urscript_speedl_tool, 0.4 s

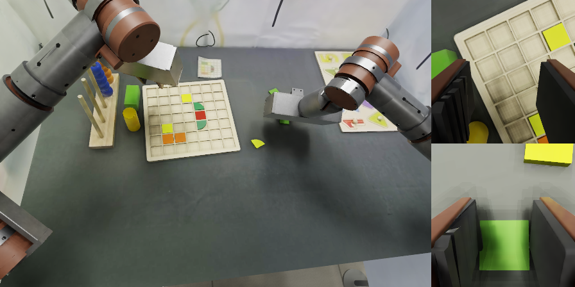R 232 544 377, 5 88 47, 99 0 -10, 24. L -97 454 392, 9 93 36, 97 0 -26, 32. Camera 564, 8 88 46, 100 -9 0

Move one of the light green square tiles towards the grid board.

speedl(in_tool([0.024, 0.002, -0.068, 0.00, 0.00, 0.00]), a=5) # right
rq_move(182) # right
speedl(in_tool([0.000, 0.000, 0.000, 0.00, 0.00, 0.00]), a=5) # left
rq_move(145) # left
